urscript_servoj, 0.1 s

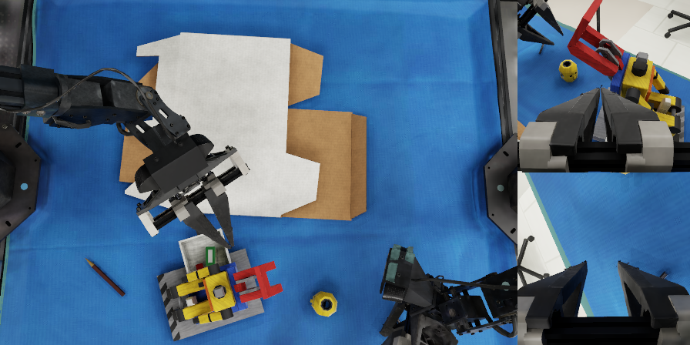R joints 42 3 54 37 -3 35, -237 -193 45, -37 46 -81, 75 -37 -55, 29. L joints 13 8 38 -91 61 131, -91 54 172, -78 -53 -34, -57 82 1, 0. Camera -129 24 789, 20 -2 -98, 1 -100 2
servoj([0.7394, 0.0498, 0.9360, 0.6496, -0.0532, 0.6093]) # right
rq_move(145) # right
servoj([0.2287, 0.1365, 0.6568, -1.5839, 1.0624, 2.2875]) # left
rq_move(255) # left

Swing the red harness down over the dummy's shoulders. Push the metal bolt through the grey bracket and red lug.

servoj([0.7229, 0.0519, 0.8605, 0.5389, 0.1053, 0.8155]) # right
rq_move(148) # right
servoj([0.2443, 0.2778, 0.6296, -1.7658, 1.1481, 2.4714]) # left
